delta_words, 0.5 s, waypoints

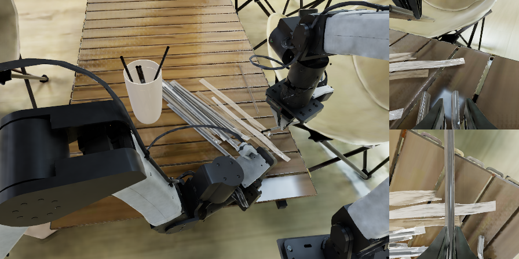R 226 485 384, 5 100 2, 59 -1 -81, 7. L 171 533 290, 76 32 56, 59 2 -81, 19. Camera 563, 4 80 60, 100 -5 0

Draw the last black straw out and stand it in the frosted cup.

R close 4 L left 28 up 84 away 28 tipaway 3 tipright 6 open 7
